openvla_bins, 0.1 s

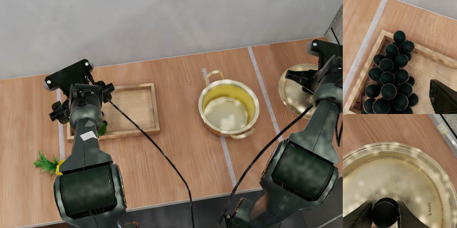R 362 -71 943, 14 2 99, 95 27 -14, 23. L -235 -30 975, -27 1 96, 85 -47 24, 88. Camera 973, 0 -44 -90

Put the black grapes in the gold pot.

128 128 128 128 128 128 0 127 129 131 128 128 128 228
